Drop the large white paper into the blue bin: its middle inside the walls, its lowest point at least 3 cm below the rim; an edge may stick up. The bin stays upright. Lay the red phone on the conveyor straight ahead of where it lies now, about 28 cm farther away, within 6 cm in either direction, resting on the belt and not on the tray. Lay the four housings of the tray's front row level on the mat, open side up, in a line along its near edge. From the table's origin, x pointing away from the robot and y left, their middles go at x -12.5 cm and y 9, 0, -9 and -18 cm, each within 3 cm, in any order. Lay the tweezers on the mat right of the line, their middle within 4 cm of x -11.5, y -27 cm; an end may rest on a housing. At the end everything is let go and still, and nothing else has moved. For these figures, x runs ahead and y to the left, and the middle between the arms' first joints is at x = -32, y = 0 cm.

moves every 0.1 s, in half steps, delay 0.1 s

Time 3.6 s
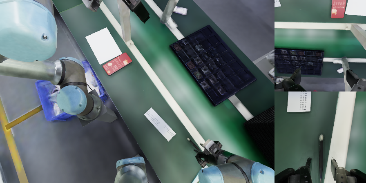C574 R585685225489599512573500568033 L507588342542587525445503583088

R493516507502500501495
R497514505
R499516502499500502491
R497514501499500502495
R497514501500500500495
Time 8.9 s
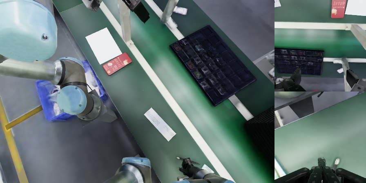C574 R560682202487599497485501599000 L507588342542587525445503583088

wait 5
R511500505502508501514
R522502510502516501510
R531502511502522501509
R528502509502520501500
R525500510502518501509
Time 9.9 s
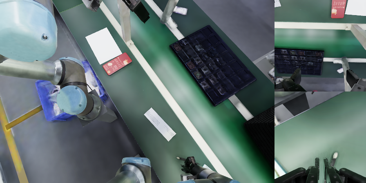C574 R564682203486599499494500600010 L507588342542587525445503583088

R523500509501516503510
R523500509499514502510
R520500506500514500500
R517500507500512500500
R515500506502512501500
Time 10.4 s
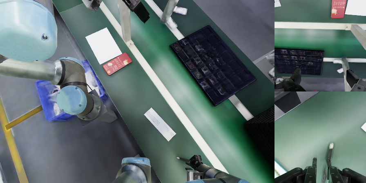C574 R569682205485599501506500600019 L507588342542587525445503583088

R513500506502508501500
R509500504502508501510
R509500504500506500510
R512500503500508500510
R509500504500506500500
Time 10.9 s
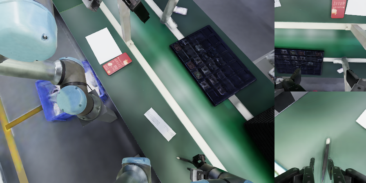C574 R571682206484599502513500599029 L507588342542587525445503583088

R511500502500506500500
R508500503500506500500
R508500503
R508500503500504500500
R508500503500504500500
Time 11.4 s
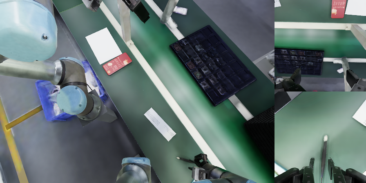C574 R573682207484599503517500599029 L507588342542587525445503583088

R506500502
R506500502500504500500
R506500502
R508500503500504500500
R505500503500504500500
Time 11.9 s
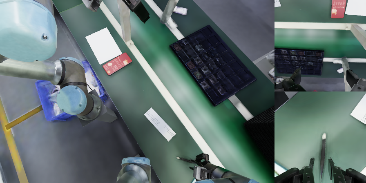C574 R574682207483599503520500598029 L507588342542587525445503583088

R506500502
R506500502500504500500
R508500503502504501500
R506500502
hold
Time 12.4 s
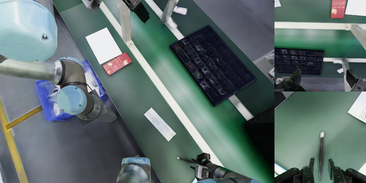C574 R576682208483598504523500597029 L507588342542587525445503583088

hold
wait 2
R497506501499502497500
R493514503
R492518502499504497500
R493516503
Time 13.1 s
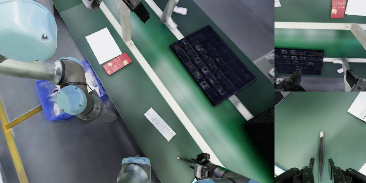C574 R575683208484599504524499597029 L507588342542587525445503583088

R494514501499502497500
R493514503
R492512502499502497500
R494510501
R494510501
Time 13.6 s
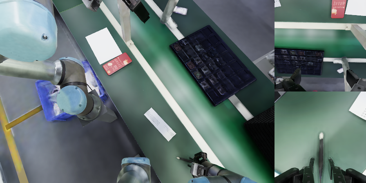C574 R574686208486599504525499597029 L507588342542587525445503583088

R497510501499502497500
R494508501
R496508499
R497504501
R500504500
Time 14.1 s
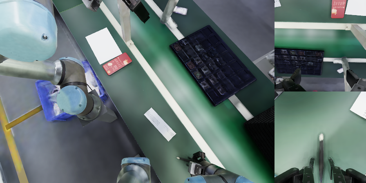C574 R573688208487599504527499596029 L507588342542587525445503583088

R500504500
R500506500
R499506502
R499506502
R499506502
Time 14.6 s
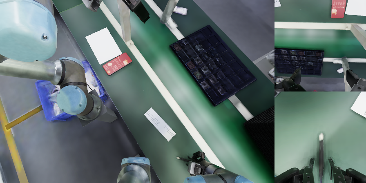C574 R573689208487599504527499596029 L507588342542587525445503583088

R498508499
R498508499
R498506499
R500506500
R498506499
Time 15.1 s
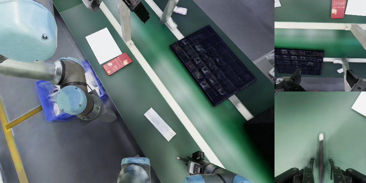C574 R573690208487599504527499596029 L507588342542587525445503583088

R498504499
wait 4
R500502500
R499502502
hold
hold
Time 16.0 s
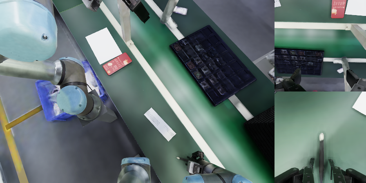C574 R573691208487599504527499596029 L507588342542587525445503583088

hold
hold
R500502500
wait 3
R503506499
hold
R500500500
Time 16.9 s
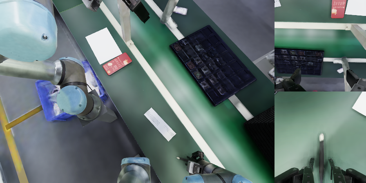C574 R573691208487599504527499596029 L507588342542587525445503583088

R500500500
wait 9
R500502500
R500502500500500500470
R500502500500500500470
R500502500500500500470
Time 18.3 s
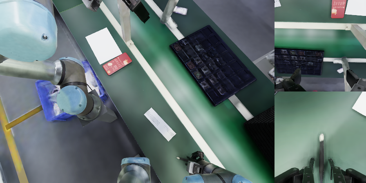C574 R573691208487599504527499596021 L507588342542587525445503583088

R500502500500500500486
R500502500500500500490
R500500500500500500491
R500500500500500500491
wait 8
R495490497500494500491
R488480492500490500491
R485472490500486500491
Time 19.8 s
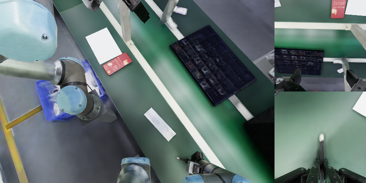C574 R572690208487599504525499597009 L507588342542587525445503583088

R488476492500488500491
R483486489500480500491
R478494485500470500491
R478500485500472500491
R478500485500470500491
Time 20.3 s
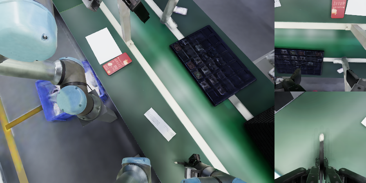C574 R568687205486599502509499600009 L507588342542587525445503583088

R477500484498470499491
R478500485498472499491
R478500485500472500491
R477500484500470500491
R477500484500470500491
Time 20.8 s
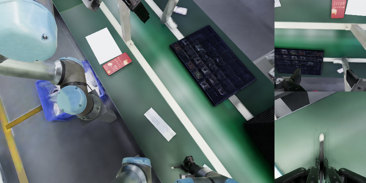C574 R563687202486599499487499599009 L507588342542587525445503583088

R477500487500472500491
R476500486500470500491
R478500485500472500491
R478500485498470499491
R477500484500470500491
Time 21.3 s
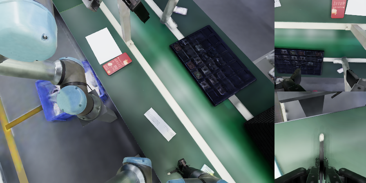C574 R558687199487599495464500593009 L507588342542587525445503583088

R477500487500472500491
R482504488500478500491
R483508489500480500491
R487508491500486500491
R492510494500494500491
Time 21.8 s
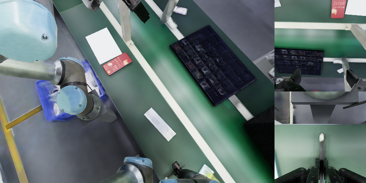C574 R553688196488599493446500584009 L507588342542587525445503583088

R493514496
R493516496
R496508495500500500521
R499502497500500500521
R501500498500500500521
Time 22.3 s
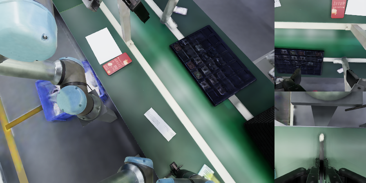C574 R552690195488599493445500584013 L507588342542587525445503583088

R500500500500500500512
hold
hold
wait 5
R500488500500500500536
R500476500500500500536
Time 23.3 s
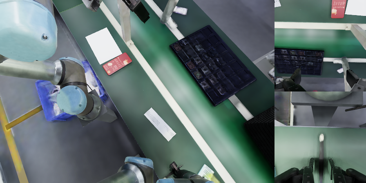C574 R552690195488599493445499584030 L507588342542587525445503583088

R502466501498500499535
R502466501498500499524
R502470501500500500511
R501482498
R501494498
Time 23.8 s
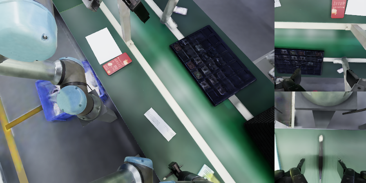C574 R552684195488599492445500584065 L507588342542587525445503583088

hold
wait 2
R508496503
R524484511499500497500
R554464524
R581448541499500494500
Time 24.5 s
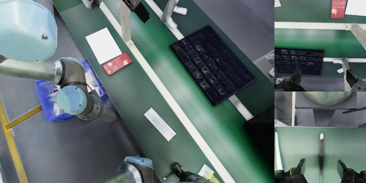C574 R555681196489599492445500584065 L507588342542587525445503583088

R608438561501500496500
R626434585502502494500
R641436613502502494500
R645446642502502494500
R644462673502500494500
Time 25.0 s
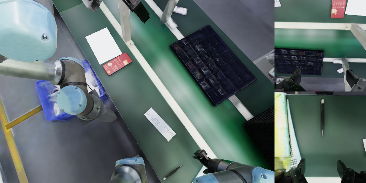C574 R581668214493600493446502584065 L507588342542587525445503583088

R634478702504502493500
R616496724504502493500
R592514739504502493500
R567532744505500496500
R538546739
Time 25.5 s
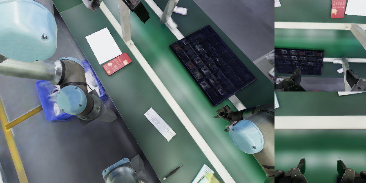C574 R608665262498600496447502585065 L507588342542587525445503583088

R516554726504500498500
R492558700504502498500
R483552667
R481542625
R484528576
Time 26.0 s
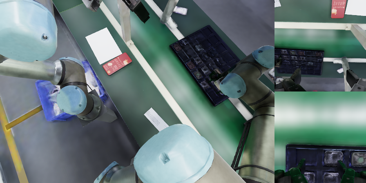C574 R610676307500600499447500585065 L507588342542587525445503583088

R490516532
R497506508
hold
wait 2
R497514498502502501500
R493524496
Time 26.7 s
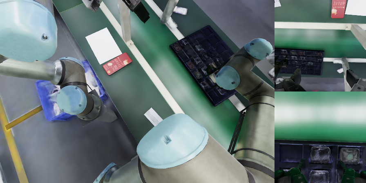C574 R608679314500600499447500585065 L507588342542587525445503583088

R493532493500504500500
R495528494500504500500
R495526494
R495518497500504500500
R498518496
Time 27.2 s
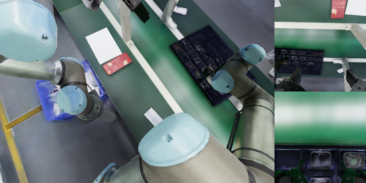C574 R607684313500600500450500586065 L507588342542587525445503583088

R499518497
R498518499
R500510500500500500460
R500504500500500500460
R500502500500500500460
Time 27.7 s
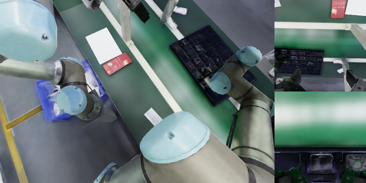C574 R607687313500600500451500587057 L507588342542587525445503583088

R500502500500500500460
R500502500500500500460
R500502500500500500460
R500500500500500500460
hold
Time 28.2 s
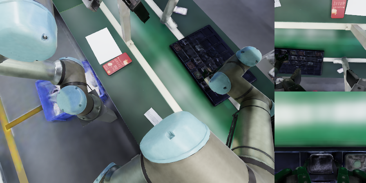C574 R607687313500600500451500587047 L507588342542587525445503583088

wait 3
R500488500
R500476500
R500464500
R502460501
R502464501
R502476501
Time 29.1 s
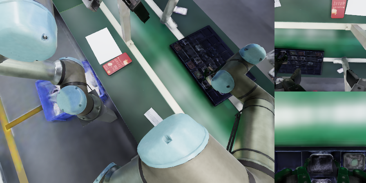C574 R607683312499600500451500587047 L507588342542587525445503583088

R502488501
R502494501
R501496503
R501494503
R502496501
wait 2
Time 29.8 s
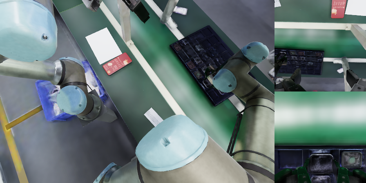C574 R607681313500600500451500587047 L507588342542587525445503583088

hold
R499496494
R496482473
R492466444
R485448412500498500490
R474438385
R461432362
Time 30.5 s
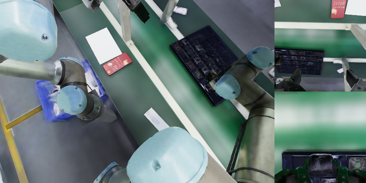C574 R605674302500600500450500587047 L507588342542587525445503583088

R445436342500498500490
R428444328
R411454321500496500490
R395470320
R379492326500496500490
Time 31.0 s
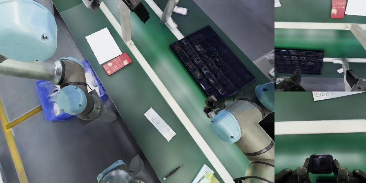C574 R590661265500600500449500586047 L507588342542587525445503583088

R369512334
R366532348500496500490
R365550365
R370566382
R378576402500498500490
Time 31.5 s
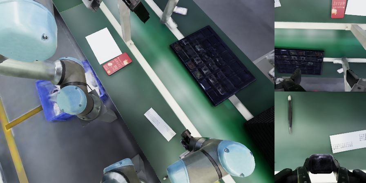C574 R560666230500600500447500585047 L507588342542587525445503583088

R393580420
R409578438
R428568453500498500490
R446556468
R466536482
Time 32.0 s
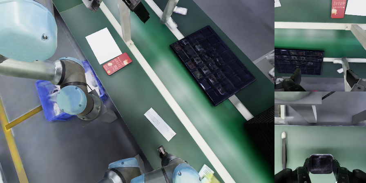C574 R539683214501600500446500584047 L507588342542587525445503583088

R486516493
R497504498
hold
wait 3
R498508499
R498516499
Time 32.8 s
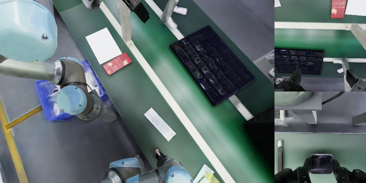C574 R536686212500600500445500584047 L507588342542587525445503583088

R500514500
R500514500
R500514500
R500516500
R500508500500500500518
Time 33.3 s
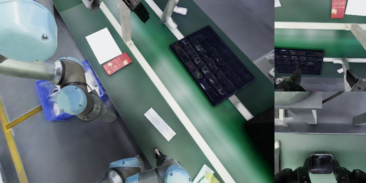C574 R536689212500600500445500584047 L507588342542587525445503583088

R500502500500500500518
R500500500500500500518
R500500500500500500515
hold
hold
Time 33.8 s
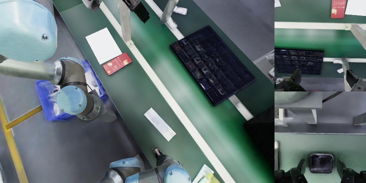C574 R536690212500600500445500584065 L507588342542587525445503583088

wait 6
R500488500
R500476500
R502466501
R502466501
R500470500
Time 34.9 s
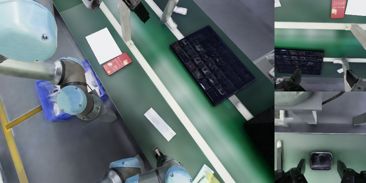C574 R536686212500600500445500584065 L507588342542587525445503583088

R500482500
R500494500
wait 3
R503494502
R515480510
R533458522
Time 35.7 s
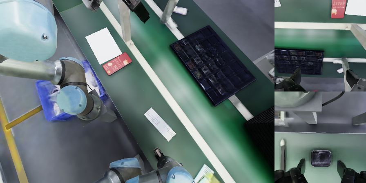C574 R536682213501600500445500584065 L507588342542587525445503583088

R553440536
R573424549
R589418568
R606414586499502502500
R616420608
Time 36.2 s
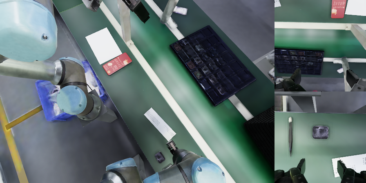C574 R551667223500600500445500584065 L507588342542587525445503583088

R625430626500504500500
R626446649
R626464668
R619486685499502502500
R606508696
